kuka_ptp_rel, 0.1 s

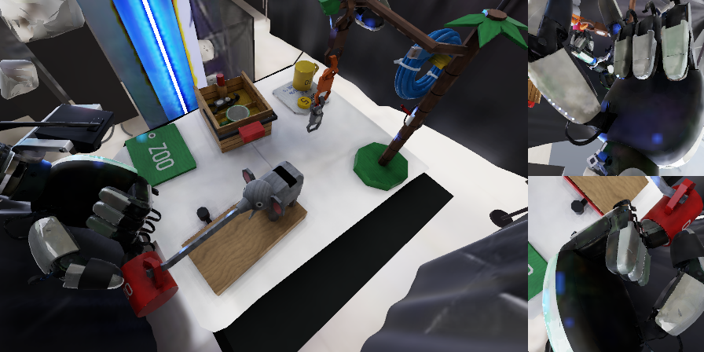R joints -30 -53 83 -117 45 -76, 539 -278 111, 93 -16 -34, 15 -68 72, 2, tips 16 85 74, 15 57 77, 15 73 13, 34 72 4, 50 73 -9. L joints 59 -40 50 1 -79 94, 451 211 217, 48 -47 -74, 43 -61 66, 32, tips 35 -104 68, 35 -45 70, 19 -73 9, 32 -72 -5, 47 -70 -19. Camera 668 -182 402, -41 33 -85, 60 80 2

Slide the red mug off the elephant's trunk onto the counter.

R: PTP_REL {A1 0.55, A2 0.77, A3 -0.26, A4 -0.58, A5 0.68, A6 0.85}
R: GRIP(0.0)
L: GRIP(36.8)
